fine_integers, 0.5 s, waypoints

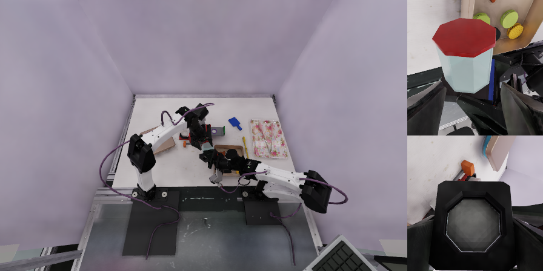R 179 -22 140, 26 82 -51, 7 51 86, 76. L 226 -5 182, -3 -39 -92, 10 -92 39, 66. Camera -164 14 945, 51 -1 -86, 0 -100 1
17860,-2207,14019,2853,25540,14365,7599,22586,-488,18171,27369,1231,-674,6558

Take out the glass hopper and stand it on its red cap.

18677,-874,17437,2511,24269,15581,6432,22272,-281,17839,27393,911,-782,8592
